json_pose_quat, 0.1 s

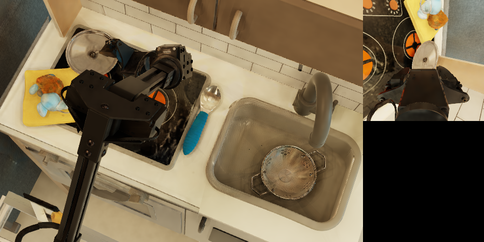R 361 109 121, 5 78 -62, 4 62 78, 46. Camera 29 -161 989, 30 13 -95, 40 -91 0
{"arm": {"position": [0.361, 0.109, 0.121], "rotation": [0.012, 0.026, 0.901, 0.434], "gripper": 0.046}}

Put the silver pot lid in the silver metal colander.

{"arm": {"position": [0.362, 0.108, 0.122], "rotation": [0.014, 0.028, 0.900, 0.436], "gripper": 0.047}}
